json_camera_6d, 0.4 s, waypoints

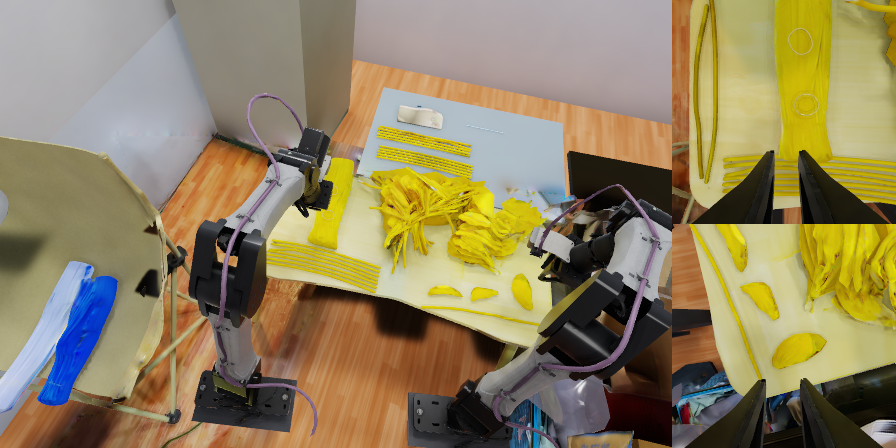R 460 106 830, -26 38 89, 50 -74 46, 23. L -56 -57 926, 7 18 98, 97 21 -11, 16. Camera 919, 2 -51 -86
{"right": {"position": [0.460, 0.106, 0.830], "rotation": [-0.828, -0.561, -0.007, 0.495, -0.736, 0.462], "gripper": 0.023}, "left": {"position": [-0.056, -0.057, 0.926], "rotation": [0.223, -0.962, 0.160, 0.972, 0.208, -0.107], "gripper": 0.016}}

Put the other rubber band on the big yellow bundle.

{"done": true}
